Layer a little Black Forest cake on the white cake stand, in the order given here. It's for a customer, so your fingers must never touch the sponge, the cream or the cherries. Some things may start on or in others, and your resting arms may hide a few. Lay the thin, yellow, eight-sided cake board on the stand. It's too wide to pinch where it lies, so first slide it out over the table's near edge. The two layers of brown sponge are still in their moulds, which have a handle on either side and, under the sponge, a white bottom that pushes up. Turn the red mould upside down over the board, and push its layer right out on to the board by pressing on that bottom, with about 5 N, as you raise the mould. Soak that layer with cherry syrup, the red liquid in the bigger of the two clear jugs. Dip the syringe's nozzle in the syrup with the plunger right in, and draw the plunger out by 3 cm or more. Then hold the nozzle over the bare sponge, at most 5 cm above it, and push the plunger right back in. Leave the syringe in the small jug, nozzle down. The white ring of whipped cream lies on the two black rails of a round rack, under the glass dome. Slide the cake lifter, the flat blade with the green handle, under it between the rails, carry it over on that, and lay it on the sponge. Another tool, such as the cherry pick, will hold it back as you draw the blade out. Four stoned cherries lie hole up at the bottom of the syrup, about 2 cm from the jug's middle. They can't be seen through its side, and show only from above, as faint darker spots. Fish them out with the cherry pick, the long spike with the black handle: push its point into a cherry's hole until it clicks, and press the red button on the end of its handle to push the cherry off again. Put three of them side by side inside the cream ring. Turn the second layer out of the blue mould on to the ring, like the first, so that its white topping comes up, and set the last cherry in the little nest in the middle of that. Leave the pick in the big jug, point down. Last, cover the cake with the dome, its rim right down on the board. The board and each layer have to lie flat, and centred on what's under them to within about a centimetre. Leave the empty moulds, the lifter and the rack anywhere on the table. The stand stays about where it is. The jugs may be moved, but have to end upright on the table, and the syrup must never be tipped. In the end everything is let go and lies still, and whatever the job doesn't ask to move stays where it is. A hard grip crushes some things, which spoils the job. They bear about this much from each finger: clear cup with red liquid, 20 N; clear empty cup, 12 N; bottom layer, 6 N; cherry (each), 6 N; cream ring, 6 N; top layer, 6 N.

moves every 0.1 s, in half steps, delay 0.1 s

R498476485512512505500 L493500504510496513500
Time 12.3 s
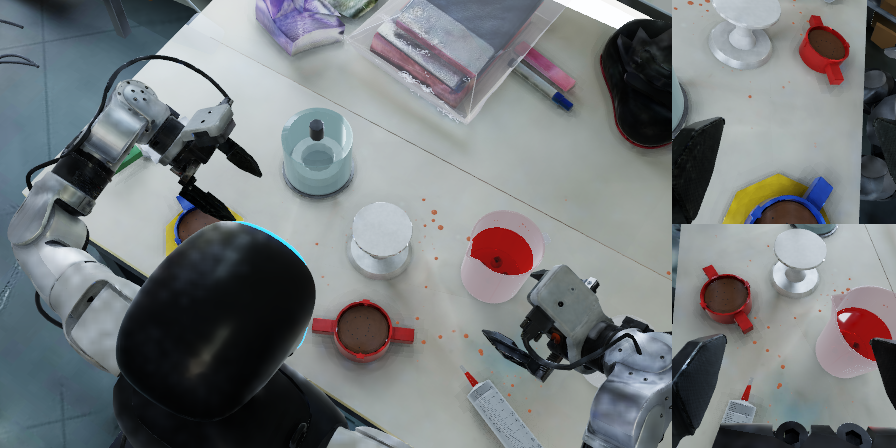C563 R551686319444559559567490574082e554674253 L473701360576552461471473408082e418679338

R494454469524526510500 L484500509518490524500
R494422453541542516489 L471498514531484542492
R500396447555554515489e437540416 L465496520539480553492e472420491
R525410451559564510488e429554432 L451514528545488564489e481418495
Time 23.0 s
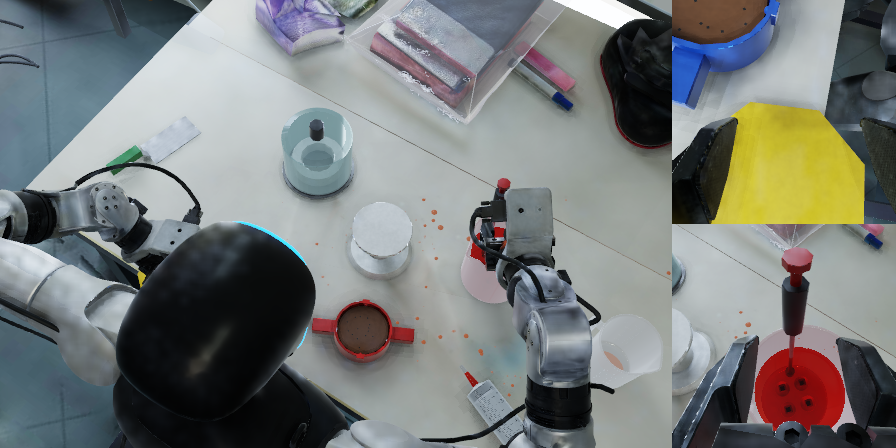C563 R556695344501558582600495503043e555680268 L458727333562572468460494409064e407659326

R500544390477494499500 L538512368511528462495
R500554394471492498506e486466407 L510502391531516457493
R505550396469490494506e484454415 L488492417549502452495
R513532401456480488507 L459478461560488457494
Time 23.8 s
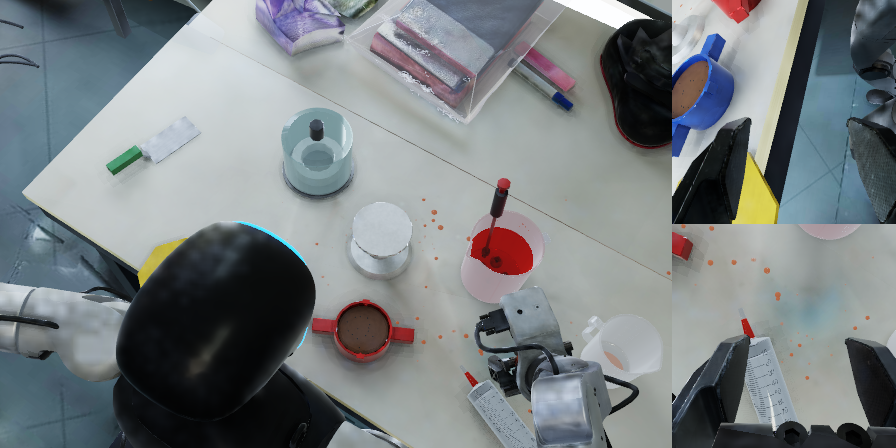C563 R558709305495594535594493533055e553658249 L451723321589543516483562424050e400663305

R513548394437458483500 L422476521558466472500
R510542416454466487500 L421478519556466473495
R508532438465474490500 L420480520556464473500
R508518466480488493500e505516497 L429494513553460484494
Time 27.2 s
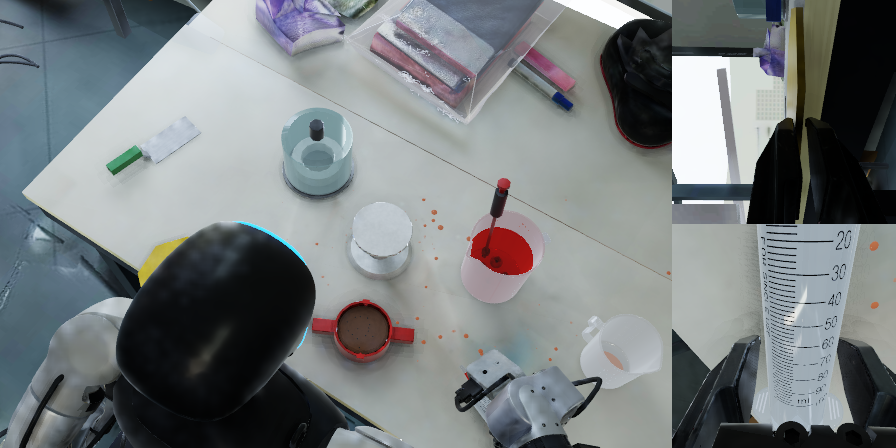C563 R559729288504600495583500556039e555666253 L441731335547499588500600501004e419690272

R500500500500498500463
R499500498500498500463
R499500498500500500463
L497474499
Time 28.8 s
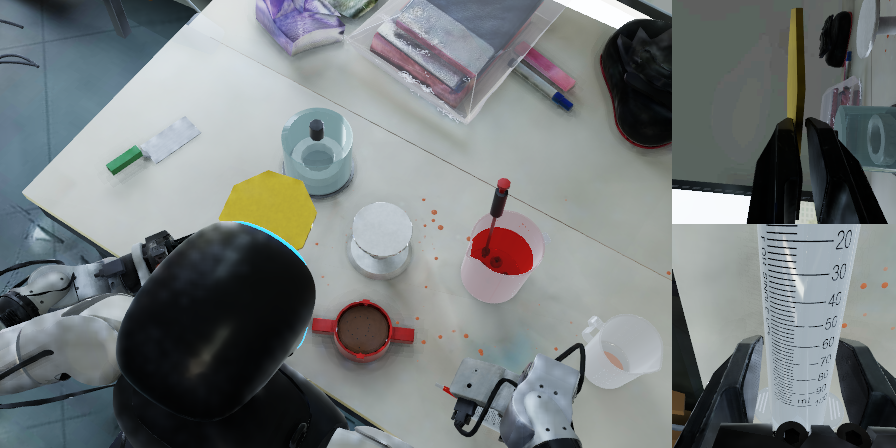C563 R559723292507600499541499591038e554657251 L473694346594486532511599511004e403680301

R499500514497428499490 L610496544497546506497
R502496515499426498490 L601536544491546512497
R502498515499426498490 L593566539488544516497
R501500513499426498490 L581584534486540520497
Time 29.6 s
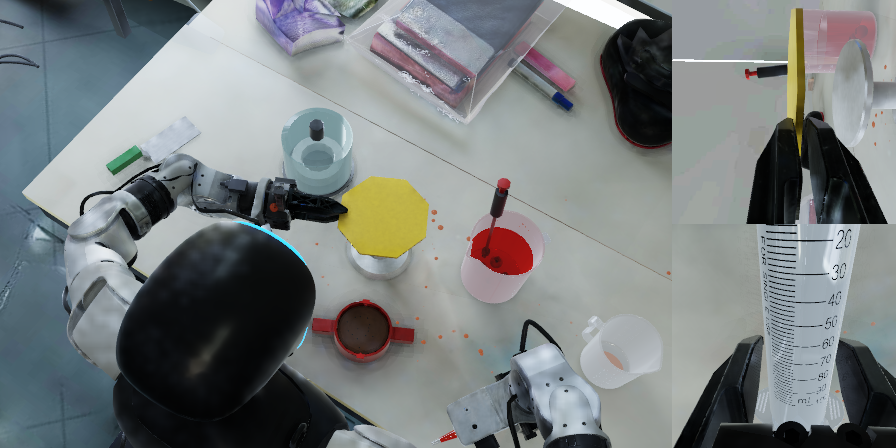C563 R558723297506600504458499591038e555659253 L506706357598496480504600500004e431690340

R501502511499428498490 L506510510
R501502511497428499490 L500492509
R500500509497428499490 L505484509505500497497
R500502512497428499490 L508480509504500495497
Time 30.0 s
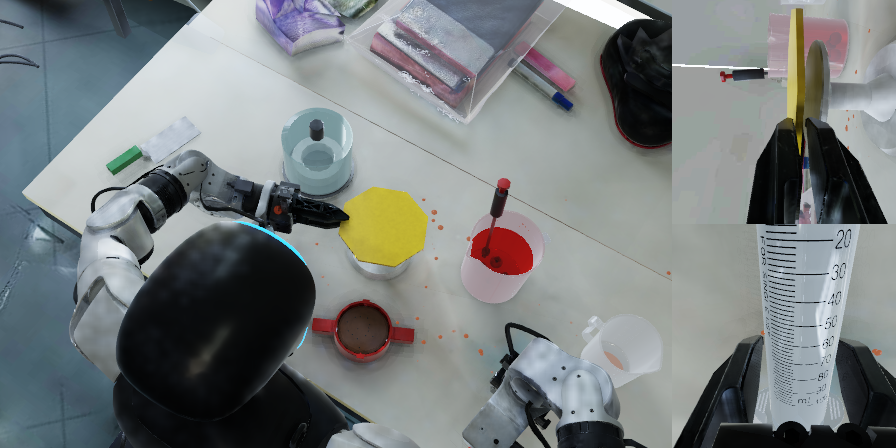C563 R558723300504600507423498564038e556663256 L507711357597500477499600498004e436690343

R502500508496428498490 L508480509504500495497
R503500510498432497490 L505484509
R506498506498436497490 L503488505
R507508505499456498490 L502492503
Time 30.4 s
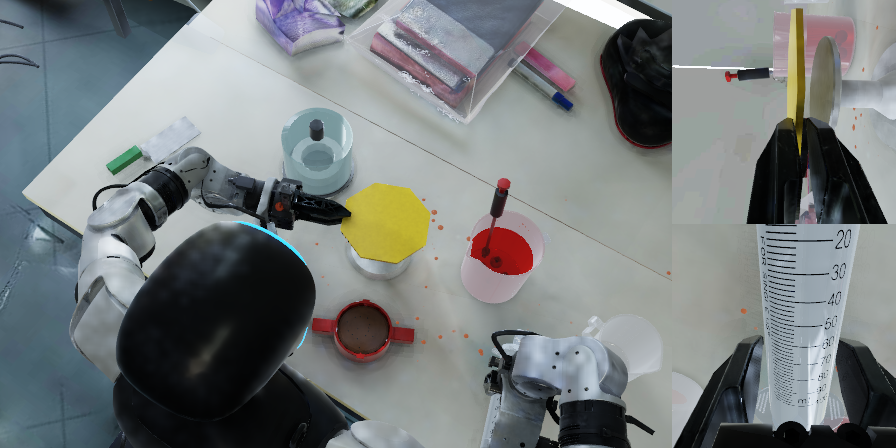C563 R556724302500600507403498526038e557667261 L507709358597499477501600499004e436690343

R510514506500472496490 L502494503
R511522503500488496490e500504504 L501496502
R508524502501494497490e500494500
R504516502
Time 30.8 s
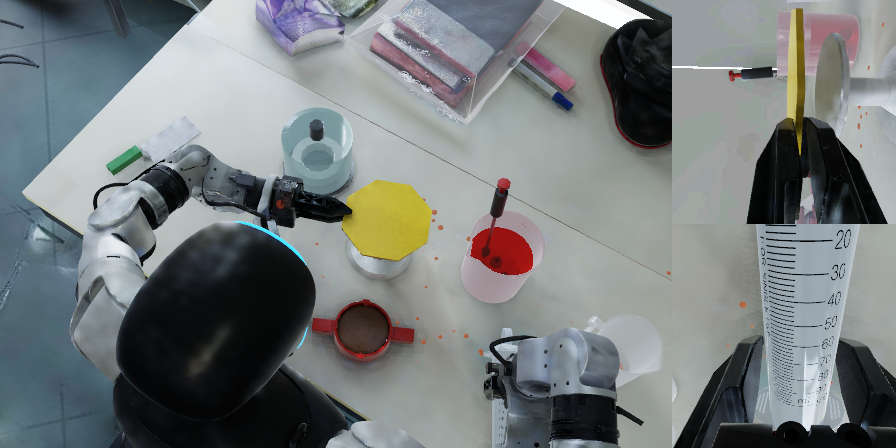C563 R557727302499600507401499510038e557671263 L508708358597499477501600500004e436689343

R500508504
hold
hold
hold
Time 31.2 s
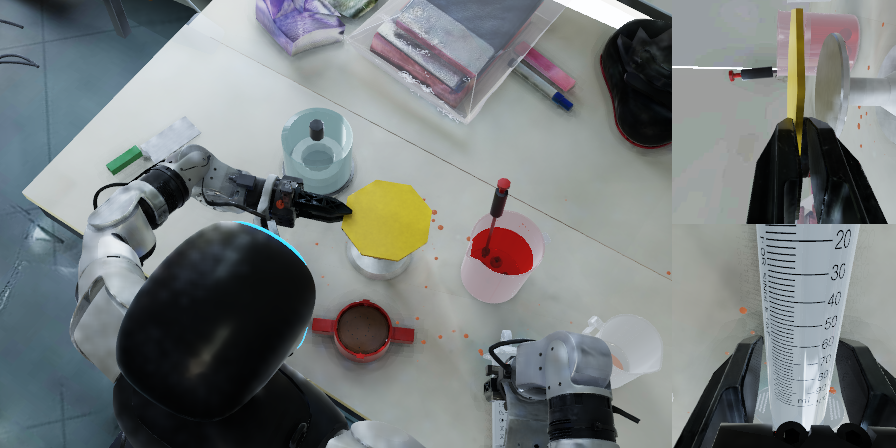C563 R558729302499600507400499509038e557671263 L508708358597499477501600500004e436689343

R501498502499500498519 L495508498501500506497
R501498502499500498519 L489516497504500511497
R501498502500500500516 L491520496503498510497
R497500502e503482501 L496522498
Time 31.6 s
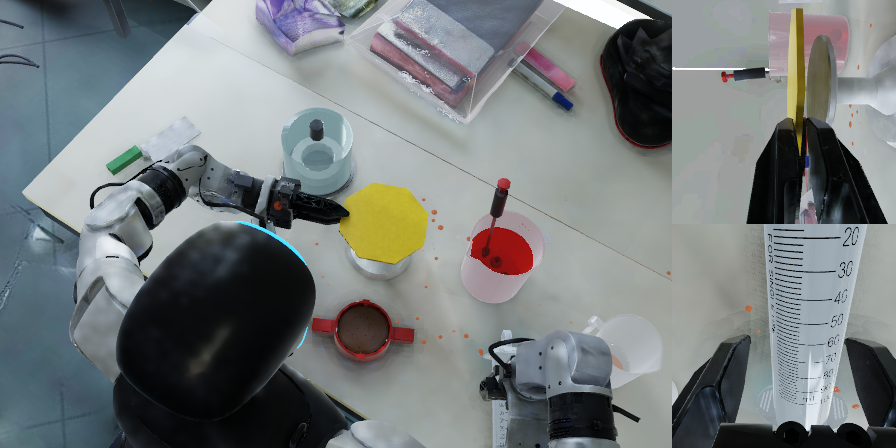C563 R558729302501600507400500509055e558669263 L506711358597504477496600501004e435689343

R497474499e503464498 L500514500
R500450496 L500510500
R478440498504522507500 L499508498
R470440503507542508500 L501506497
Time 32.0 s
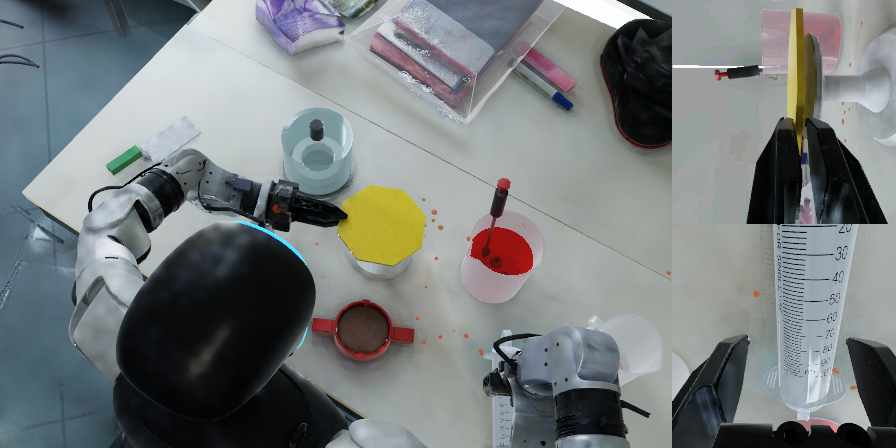C563 R559722302503600508401502512055e558663262 L506712358598503479497600501004e435690342

R457458513514564513500 L501506497501502502527
R454478519517576513500 L501504497501502502527
R450490521518582515500 L502504499501502502519
R455492521517582513500
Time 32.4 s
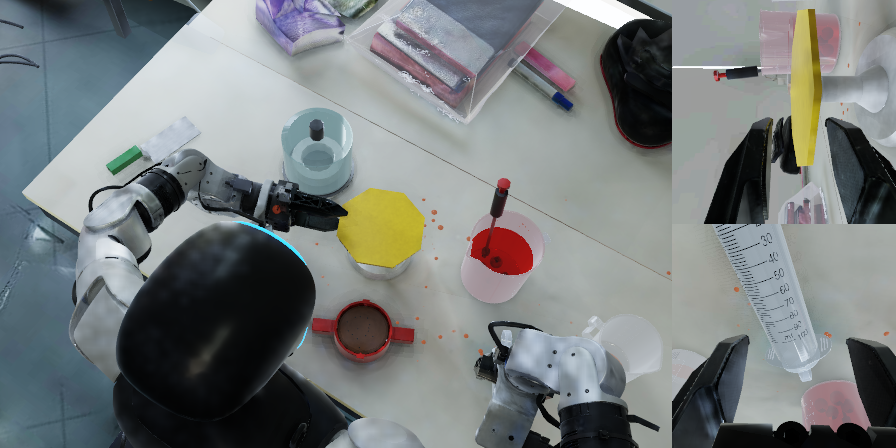C563 R554716304503599515411496545055e557658258 L506712358598504478496600501028e435690343

R460480532514582517500 L479502503
R466470538512582521500 L458502508
R464470546502578531494 L444482518496490500500
R462470551497576539493 L437466527490482503500
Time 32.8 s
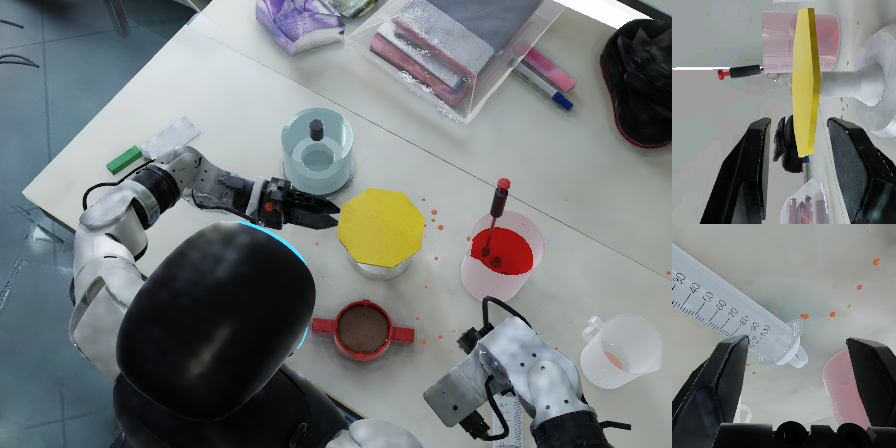C563 R546712311502598522448482584053e556658258 L501712359598505479495600502029e431687342

R443498546482570545494 L442422540485466497500
R437522535471566546500 L452394545483458494500
R427540530467560547500 L451382551480452493500
R433542524465556543500 L455372555481452490500
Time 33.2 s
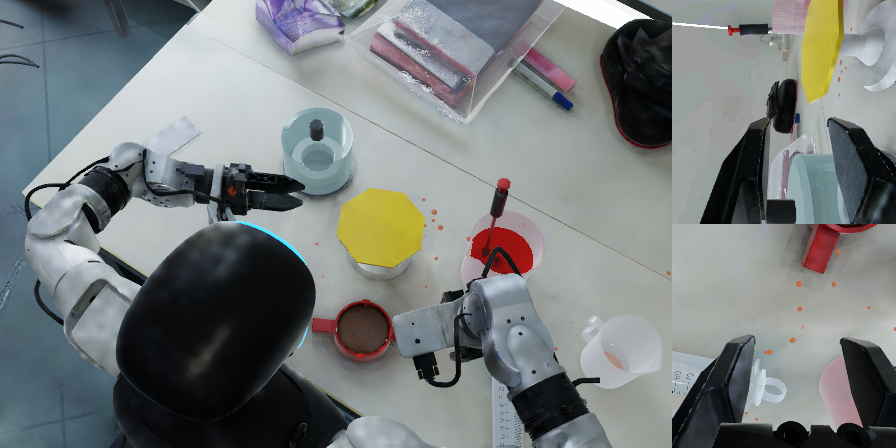C563 R536713319484598514482483597048e558666267 L490703365600508497492599492029e420682337

R453532518472546532500e496518553 L455372555481450490500
R467522514479532523500e496500537 L455374558481450490500
R485512506488518511500 L488394536467450491506
R489508501495508507500 L523410517458450487506
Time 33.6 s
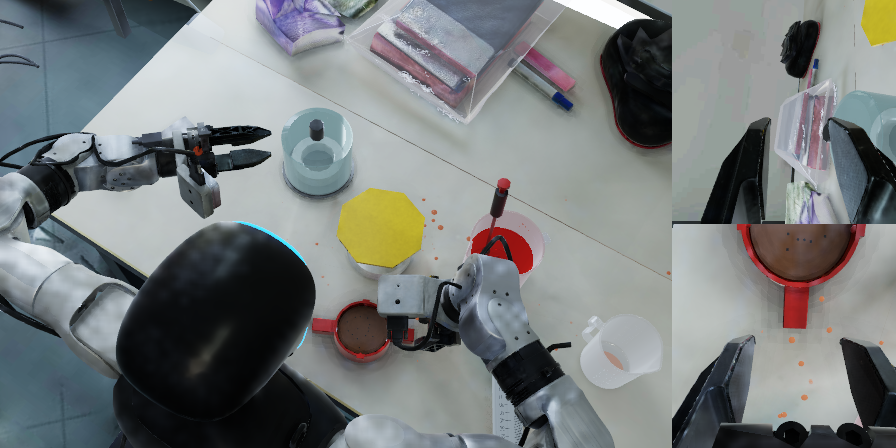C563 R528719322467594504510499599048e558671276 L480683375595511529497597475031e412660331

R497500502 L541454479441466490506
R498498504 L529504458427478493500e539426492
R498498504e502484503 L491540448417492496500e502482487
R498498504e502482503 L469554442417506503500
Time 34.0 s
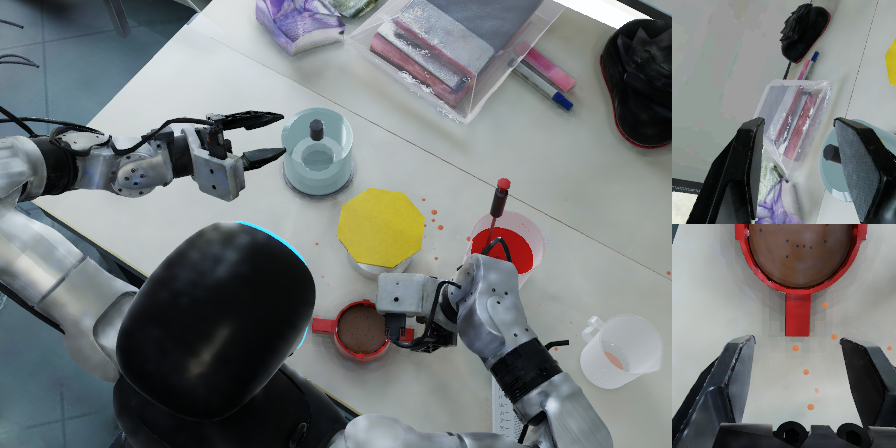C563 R527719322467594505511499599048e558671277 L487678369592518536504584446036e418640330

L454558443420514509500
L455546445425514506500
L464532461445510504500
L473524472461506504500e485510494
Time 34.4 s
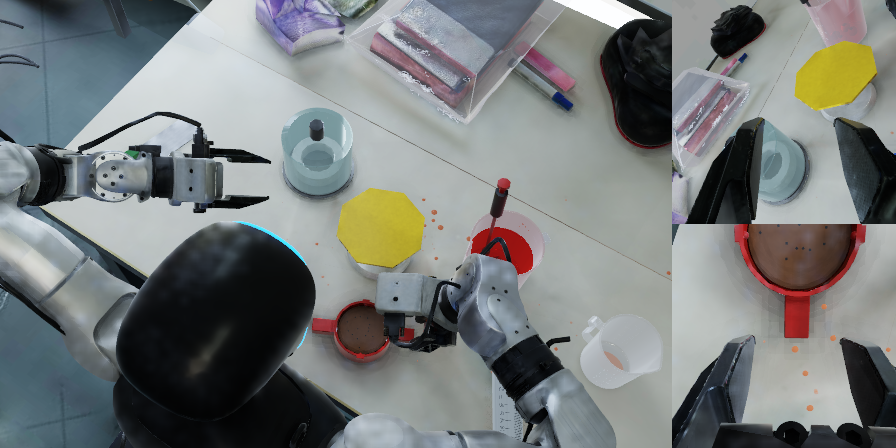C563 R527719322466594505511499599048e558669277 L481687358593534515495551414037e418639329

L482514489481502504500e485510494
L489512497489498504500
L488518500492498507500
L493510504
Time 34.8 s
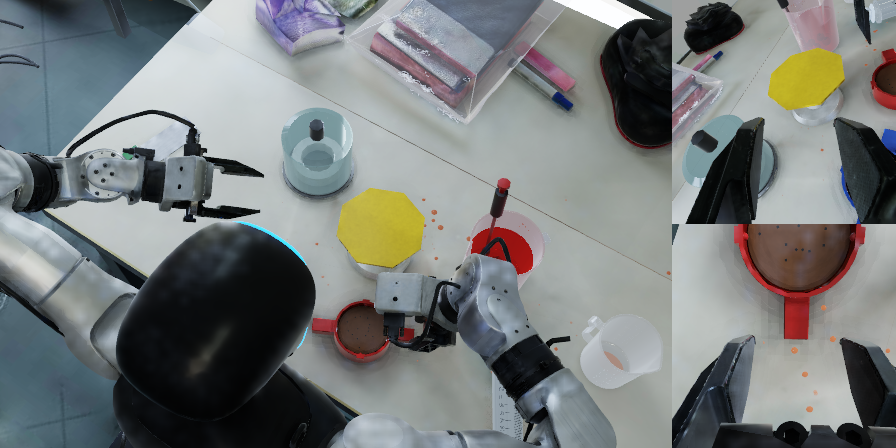C563 R527719322466594505511499599048e558669277 L479688355593535508493541409037e416640329

L493508504
L494506506
L496504505
L498502504
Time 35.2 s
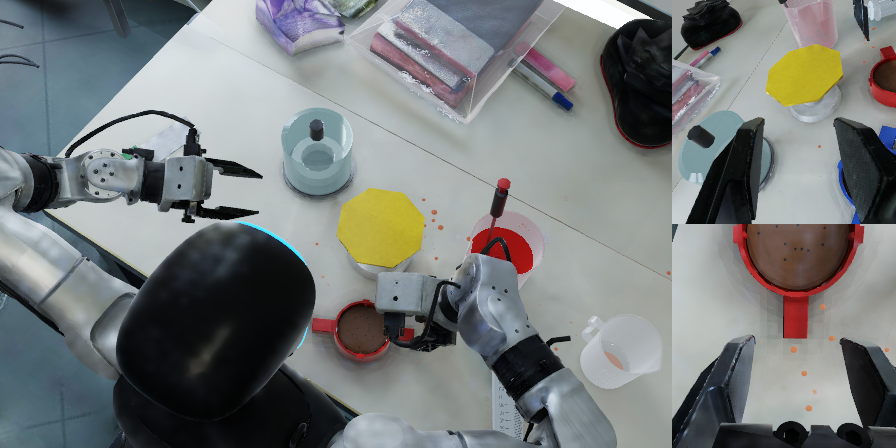C563 R527719322466594505511499599048e558669277 L479689355593536508492539408037e416640329

hold
hold
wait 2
R496514500500500500494
R491530500500500500494
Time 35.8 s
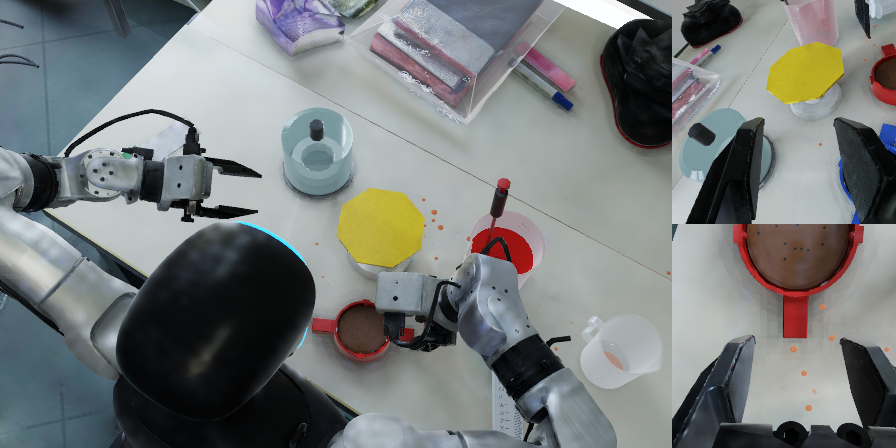C563 R527719322466594505511499599045e558669278 L479689355593537508493539408037e416640329

R488542500498500501495
R490546499
R493542499
R493538499
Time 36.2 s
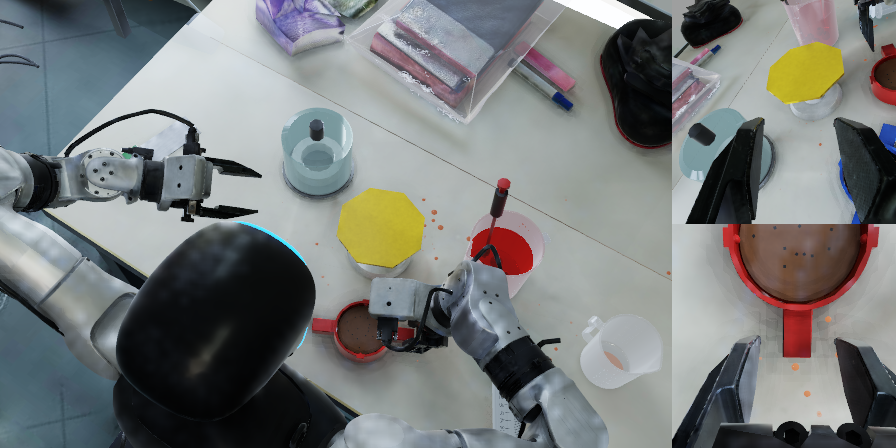C563 R525725322465594504512500599041e557672278 L479689355593537508493539408037e416641329

R496524500 Le490506494
R497512499 Le490506494
R499506498502498499460 L496506498
R498504497500498500460 L495508496
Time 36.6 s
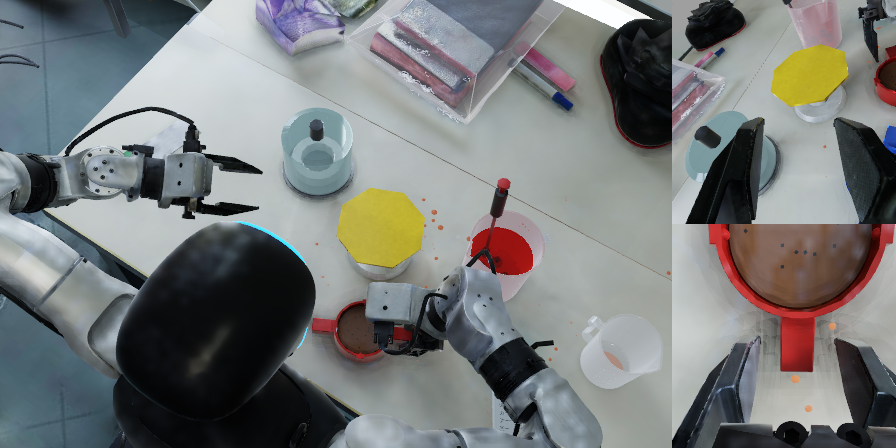C563 R524728323466594505512499599034e557674279 L479689356593536509493540409037e415641328

R498504497500498500474
R498504497499500498483 L503496498
R499502498499500498483
R499502498500500500483
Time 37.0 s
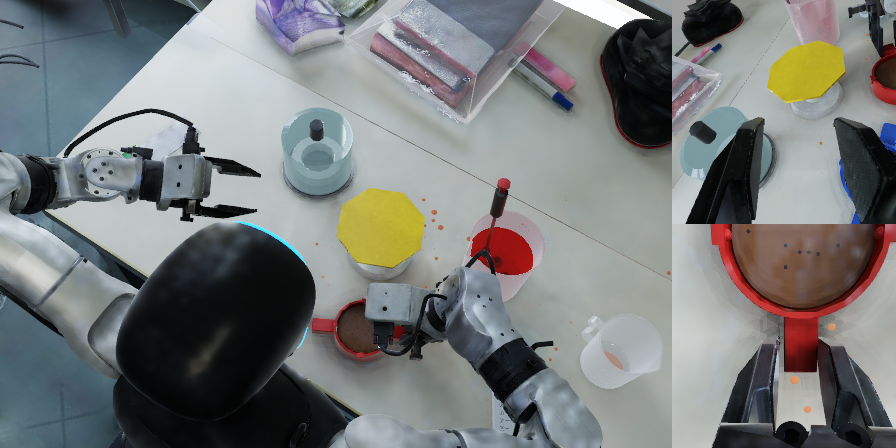C563 R524728323466594505511499599018e557674279 L478689356593537509493539408037e415641328

R499478498
R499452498
R504436507525496507490
R506436519552494514490
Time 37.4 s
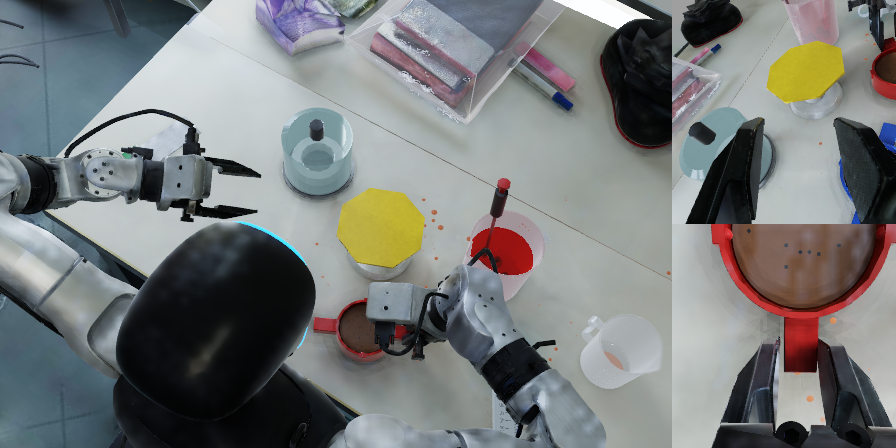C563 R525725322467594506511498599018e557672277 L478689356593537508493539408037e415641328

R506454527571490520490
R502462536582486523490
R500464541588484521490
R505462541590486518490
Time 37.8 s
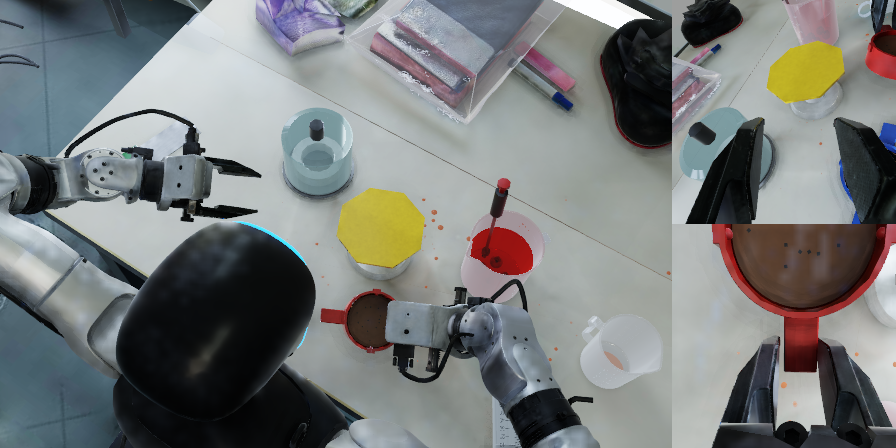C563 R528720325455578542511458590018e557670262 L479689356593537508493539408037e415641328

R506460536589490514490
R505458529589494512490
R504454523589498507490 L508504493483504498500e488518500
R498452517588502505490 L516510488466506496500e484532504
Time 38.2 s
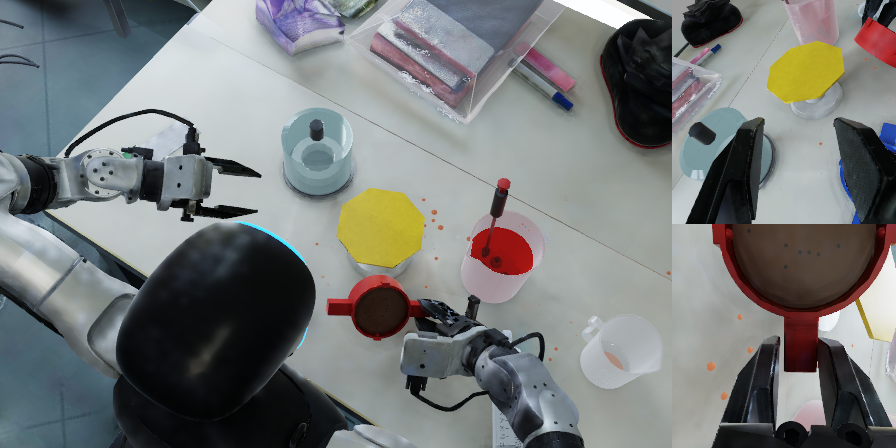C563 R529716329449549571513423563018e555672256 L479689355593537507491539408037e415642328

R495450512585506500490 L525518483440508495505
R493448508585512496490 L527528478423512498505
R491444505586516493490 L534518479417516496500
R491442505585520491490 L535516480416518497500
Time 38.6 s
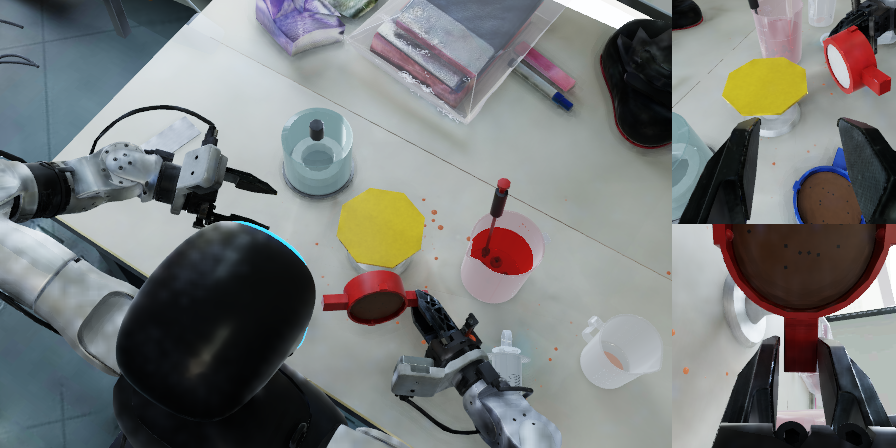C563 R527710330453509588515403518018e552680252 L484693351594532487484505401041e412652331

R489438501585522491490 L533516481416518497500
R490442499584524489490 L532518480416518497500
R496438498569524472490 L531518478414518498500
R505438497555526455490 L530520476414518498500
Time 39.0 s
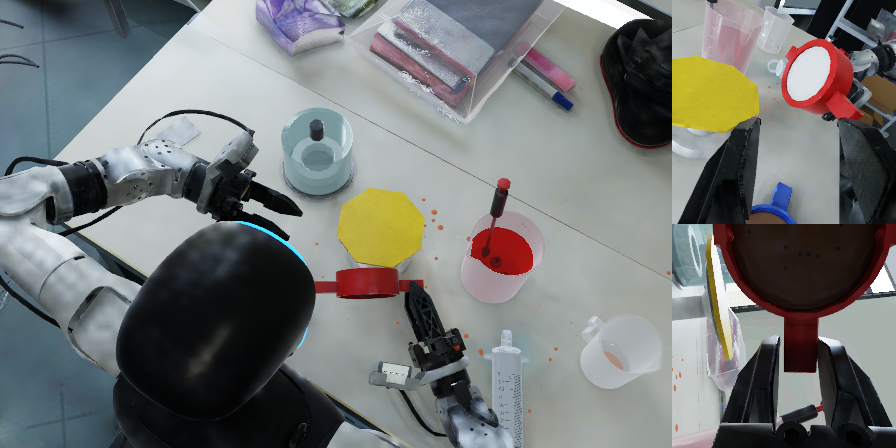C563 R525701331464467587509406468018e546690251 L491696346591516462471458414041e415668337

R515438498527526441490e497486474 L529518482417516499500
R520440503508524438490e509464467 L529516482420516497500
R518450504496520449490 L521510488438512496505
R512458505497514463490 L514504492454508496505
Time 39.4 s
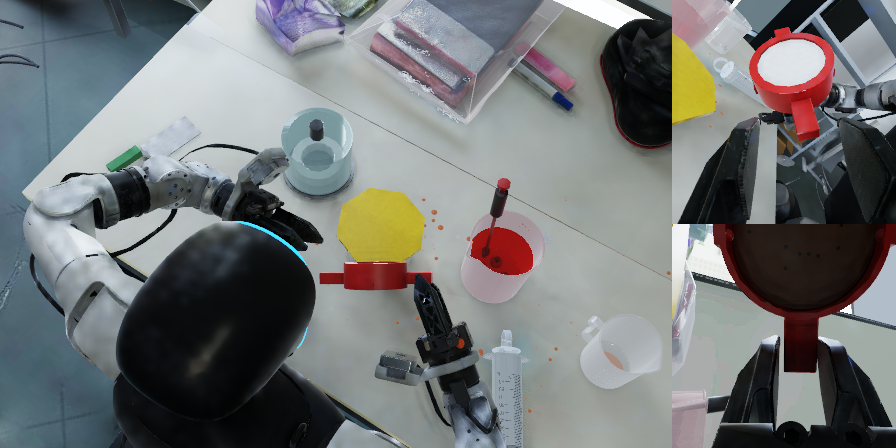C563 R528692331464470588469415458018e545689247 L497700341585490449462422451043e424680342

R506472503499508482490 L506498499476502498500
R501484502501504493490 L505492502489500497500e505514497
R500490500 L504490502e500508496
R499492498 L502490503
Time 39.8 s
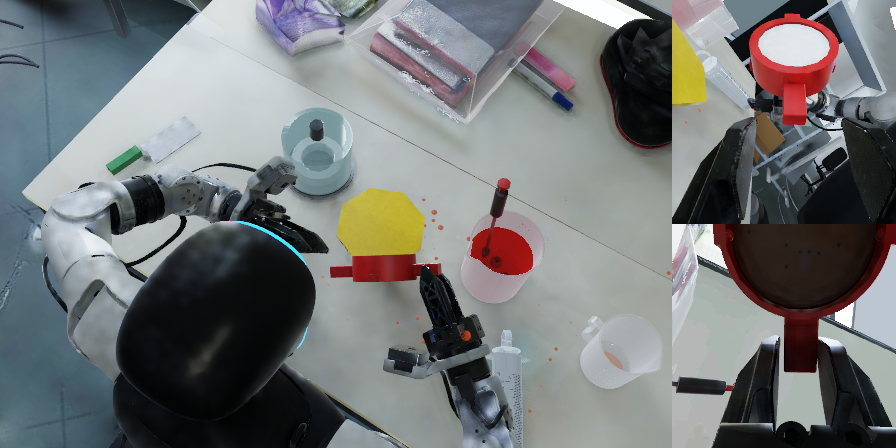C563 R529690332465474590461417461018e547685246 L498700341585484450461416461045e427683342

R499492498 L502492503
R499492498 L501492502
R500494500 L501492502
L501494502
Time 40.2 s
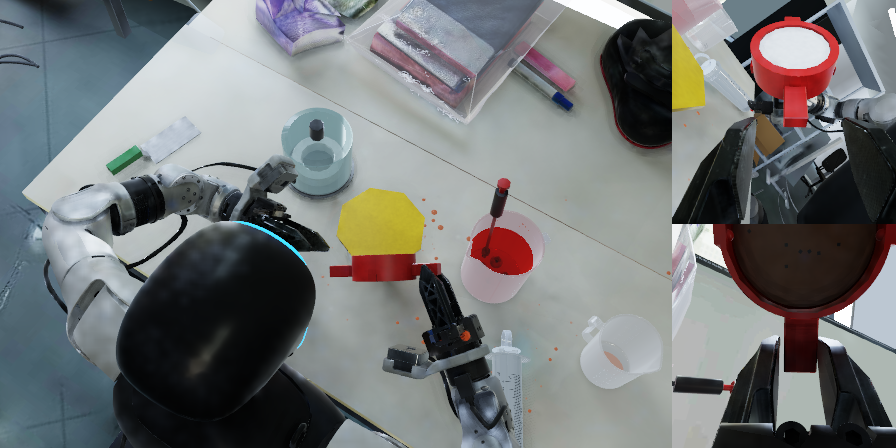C563 R529689332465474590461417460018e547685246 L498700341585484450461417461045e427684342

hold
hold
hold
L516500484500500500496
L532498471
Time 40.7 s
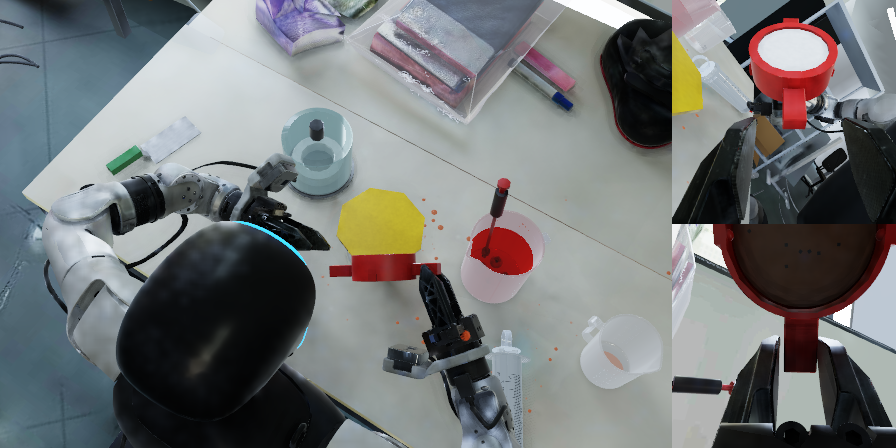C563 R529689331465473590461417460018e547685246 L498700341585484450461417460044e427684342

L539496464
L538496465
L533496470
L530496472
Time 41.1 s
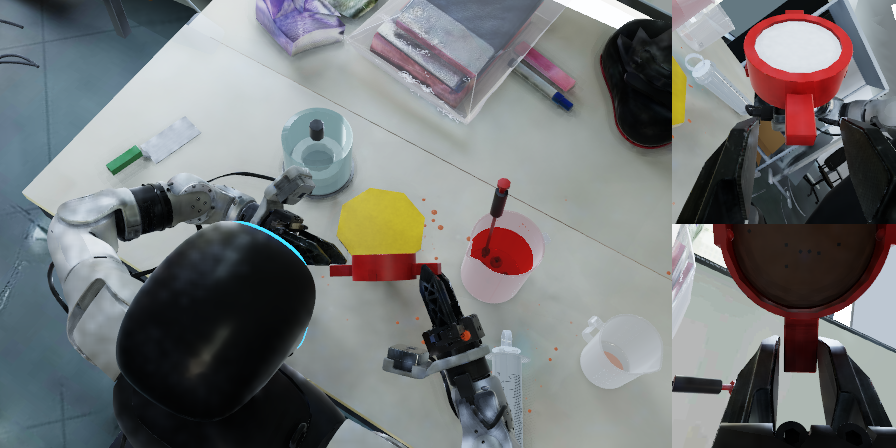C563 R529689332465473590461417460018e547685246 L505700335585485449461417459042e428686341

L520498482e505524488
L508498491e503520489
L502500495500500500460
L499502498503500501460
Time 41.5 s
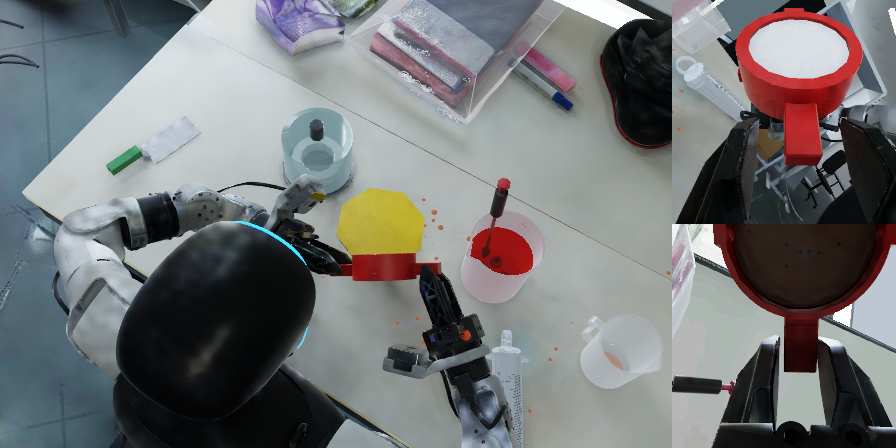C563 R529689332465473590461417460018e547685246 L507699333585483450460417460035e429689340

L500502496500502500472
L500504496500502500483
L500504496500500500483
L500504496500500500483
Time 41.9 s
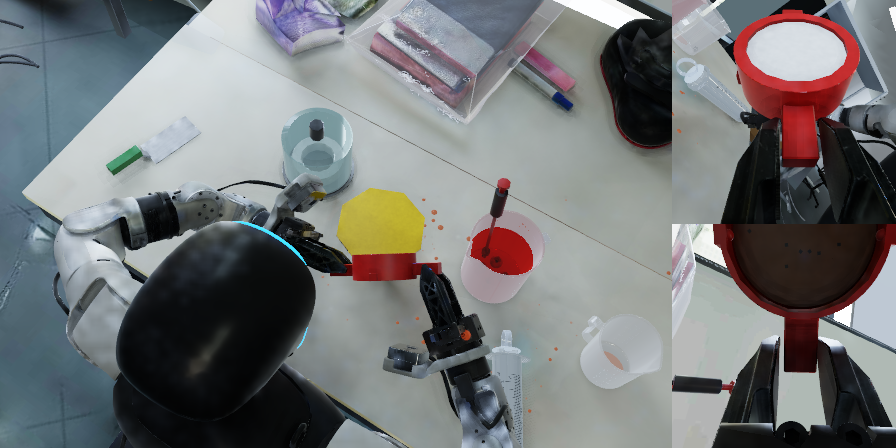C563 R529689332465474590461417460018e547685246 L507699333585483450460418460018e429689340

R499500498500498500523 L500502496
R500500500502500499523
R500502500500500500518
R500506500 L500494500
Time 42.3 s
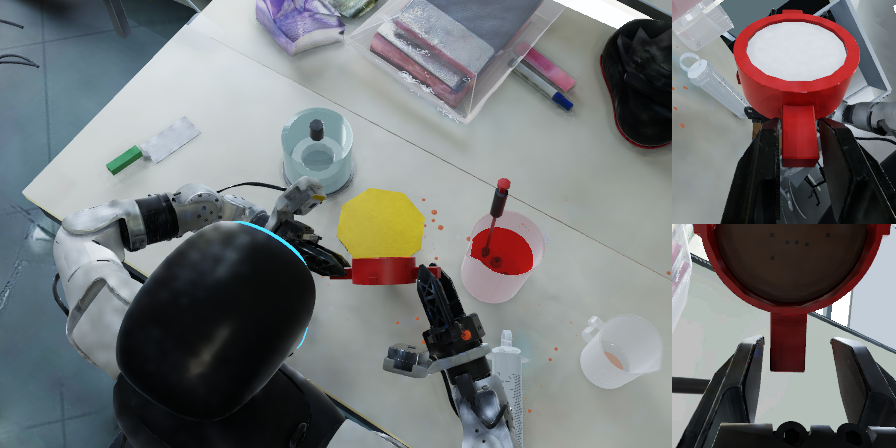C563 R529688331464472589461418459038e547685246 L507700333585485450461417459018e428689340

R500506500 L501494502
R500506500 L501494502
R500506500 L501496502
R507512480
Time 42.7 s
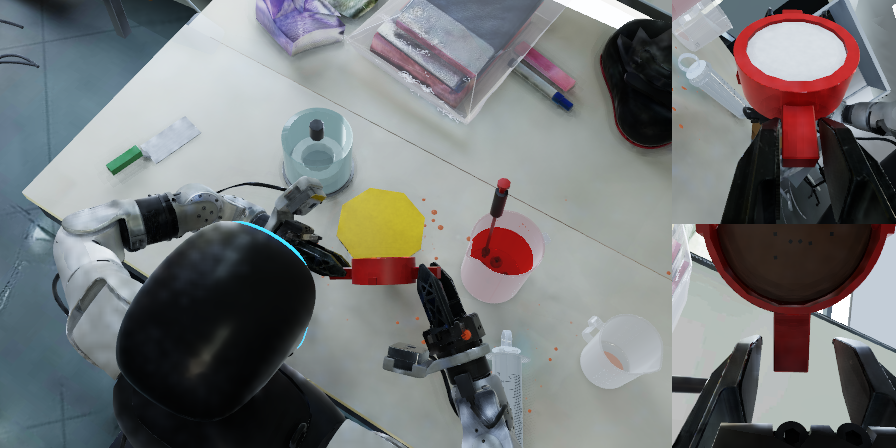C563 R529688332465472589461418459039e547685245 L507700333585484450461418459018e428689340

R515516457
R519514448 L500502512514496504490
R520506454 L501506522529492507490
R512500481493502511500 L501510538554486511490
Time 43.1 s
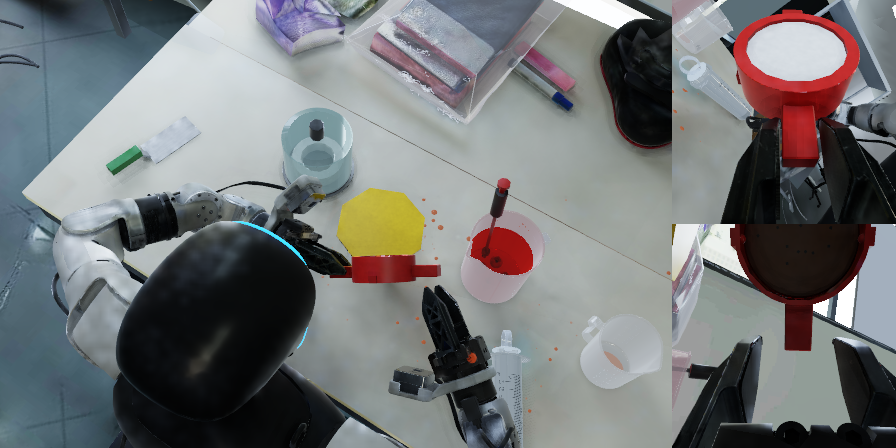C563 R530692325464475590461417461039e546681242 L507700334586486450462418457018e428688340

R502498503480504521500 L501512550571482515490
R490498524461506536496 L501514559581480516490
R483500530448508546500 L502512561582480515490
R480502534440508552493 L502512561582480515490
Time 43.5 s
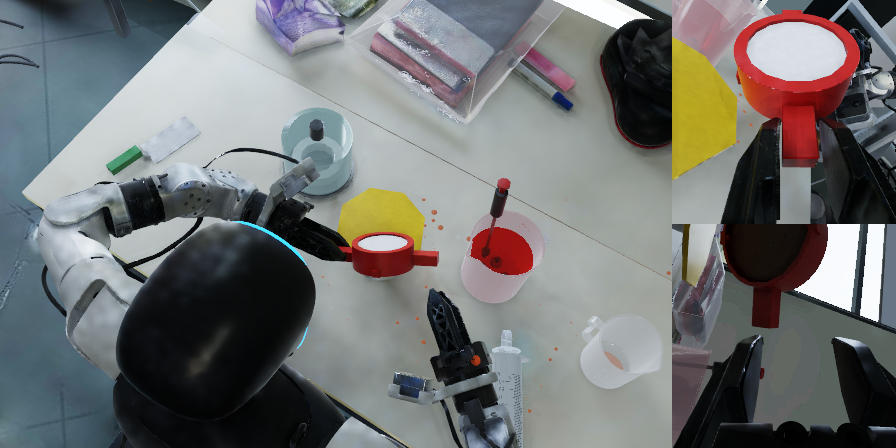C563 R531692326469485594470408476037e547677241 L507702341590512459474438426018e425683341

R478502533437508554495 L501512564584478514490
R479502535437508554494 L501508564581480514490e489486497
R480500534436508553500 L503504563579480513490
R483502535433510552493 L500504553561484511490
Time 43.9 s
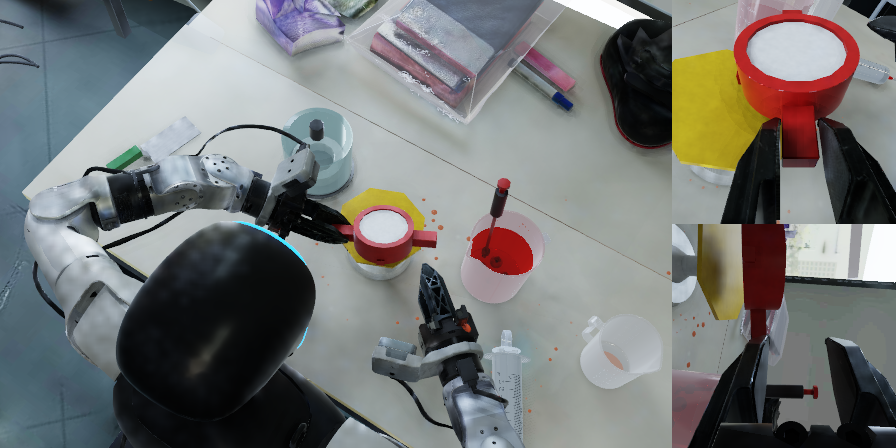C563 R528692332475513596499401513029e550673244 L507705350592535480488476404018e423679341

R484506532432510550495 L498504540546488508490
R483508530430510551492 L498500529528492505490
R485516527426510551494 L497496520517494502490
R488518527423512551492 L499496514509496500490
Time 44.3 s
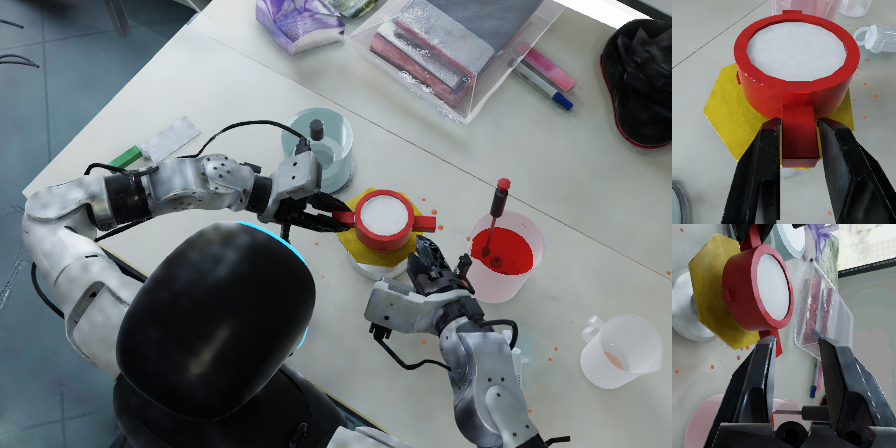C563 R525690340472540587526415547021e555675257 L507706355591542493494497400018e422679341

R491520528422512549495 L498496513507496501490
R484522537420514545492 L498496513507496501490
R479524544421518543494 L498496513507498501490
R472526552422520537494 L499496510506498499490
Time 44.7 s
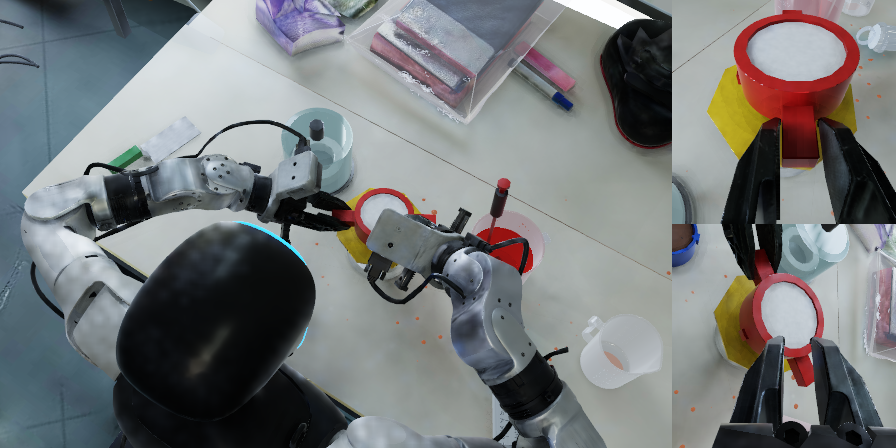C563 R519690348459566563548457576009e555672281 L507706356591542495495499400018e422678341

R471528555425520533500 L498498508
R476518548445516524494 L498498505
R486514536459516516500
R497504520479510507500
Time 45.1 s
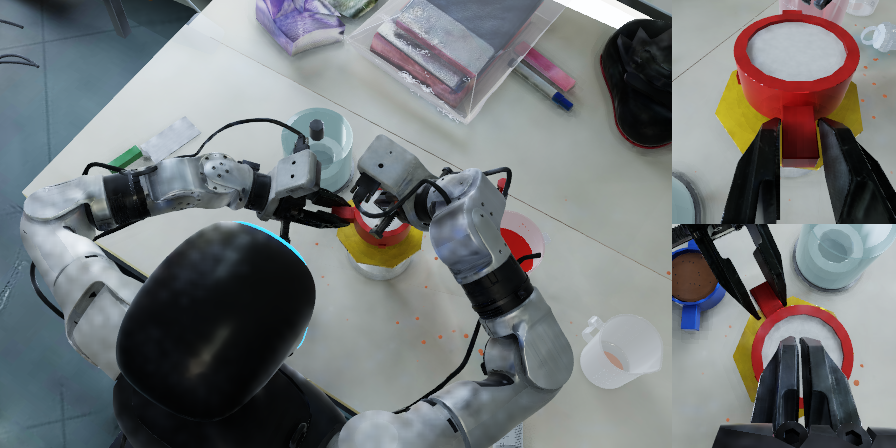C563 R515694356452578540559495580000e550668298 L507706357591541496495500400018e422678341

R502496512490506503500
R503492505
R499488507
R497486506
